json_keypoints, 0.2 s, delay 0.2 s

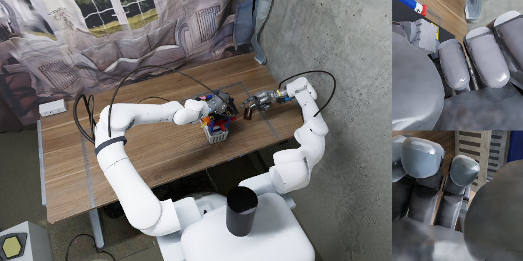R 508 -385 160, -38 87 -33, -65 1 76, 93, tips -64 -113 231, -65 -223 230, -8 -128 156, 13 -124 144, 20 -139 139. L 546 -200 262, 90 -8 -43, -9 -100 0, 20, tips -50 157 223, -50 185 224, -16 144 139, 0 148 130, 17 150 127. Camera -195 170 1238, 52 -19 -83, -34 -94 0
{"right": {"points": [553.4, -489.4, 198.8, 544.7, -385.8, 116.4, 471.7, -384.9, 202.9], "thumb": [-64.3, -112.9, 230.9], "index": [-64.6, -222.5, 230.4], "middle": [-8.1, -128.0, 156.1], "ring": [12.7, -124.2, 144.1], "little": [20.2, -139.3, 139.1]}, "left": {"points": [438.3, -190.1, 313.4, 544.3, -219.7, 261.6, 547.8, -180.2, 261.5], "thumb": [-50.5, 156.7, 223.0], "index": [-50.3, 184.6, 223.5], "middle": [-16.4, 143.7, 138.7], "ring": [0.4, 147.9, 129.7], "little": [17.3, 150.3, 126.5]}}

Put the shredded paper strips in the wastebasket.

{"right": {"points": [553.0, -489.5, 198.0, 544.8, -385.9, 115.1, 470.7, -385.1, 202.7], "thumb": [-64.2, -113.5, 231.1], "index": [-64.5, -222.5, 230.5], "middle": [-8.1, -128.0, 155.9]}, "left": {"points": [439.1, -193.6, 299.8, 546.0, -213.1, 247.8, 547.7, -193.2, 247.8], "thumb": [-50.7, 156.3, 223.2], "ring": [0.4, 147.9, 129.8], "little": [17.3, 150.3, 126.6]}}
